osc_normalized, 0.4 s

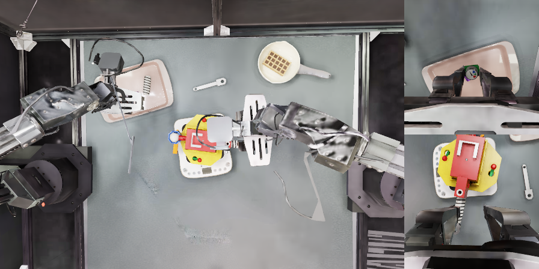R 133 -58 145, -11 35 -93, 99 8 -9, 35. L 213 251 70, 0 -1 -100, 5 100 -1, 22. Camera 149 -1 773, -3 6 -100, 0 -100 -6

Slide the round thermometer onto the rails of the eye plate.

[0.146, 0.063, -0.036, 0.135, 0.051, 0.143, -0.41, -0.007, -0.237, 0.142, -0.010, -0.001, 0.091, 1.00]
